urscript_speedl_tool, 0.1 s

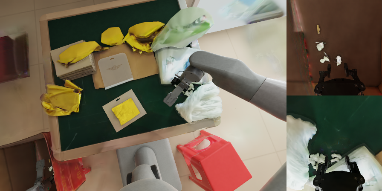R 184 656 175, 0 100 0, -82 0 58, 49. L -589 920 -368, -23 97 0, 91 22 34, 39. Camera 703, -1 98 19, 100 1 0

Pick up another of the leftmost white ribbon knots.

speedl(in_tool([0.005, 0.002, 0.002, 0.00, 0.00, 0.00]), a=5) # right
rq_move(78) # right
speedl(in_tool([0.014, -0.004, -0.049, -0.04, 0.00, 0.00]), a=5) # left
rq_move(113) # left
